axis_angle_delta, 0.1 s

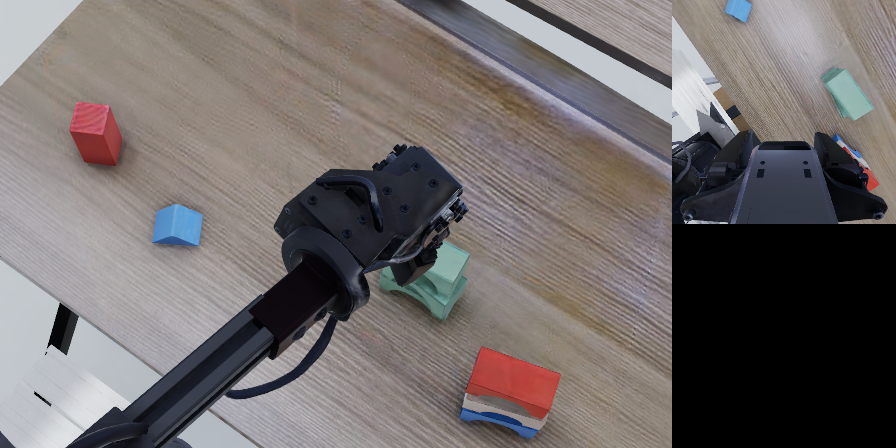R 216 -7 178, -5 16 -99, 81 -57 -13, 56. Camera 1 -132 848, 33 22 -92, 55 -83 0

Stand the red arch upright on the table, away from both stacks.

position: 0.3 -2.8 -0.9; rotation: -0.17 -0.11 0.98 7.2
